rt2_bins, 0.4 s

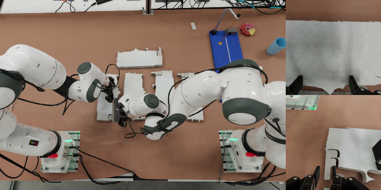R 142 192 53, -3 57 -82, 100 5 0, 28. L 303 217 28, 0 -21 -98, 100 -1 0, 88. Camera -64 18 1047, 33 2 -94, -1 -100 -2

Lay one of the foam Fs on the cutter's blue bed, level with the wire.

0 129 126 117 128 128 128 175 127 129 127 128 128 128 0
